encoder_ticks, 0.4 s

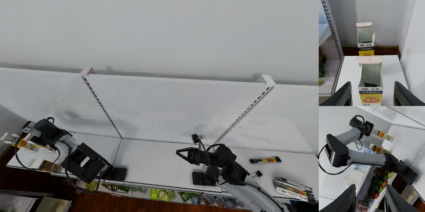R joints 52 14 28 -16 -29 64, 66 -94 297, 16 99 -4, 41 -10 -91, 32. L joints 62 71 46 7 -23 -7, 130 692 259, 7 96 -28, 100 -7 -1, 45. Camera -121 -12 882, 62 3 -78, 5 -100 0
2634,2210,2362,1871,1714,2780,32,2752,2854,2577,2127,1782,1972,45

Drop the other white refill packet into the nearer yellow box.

done
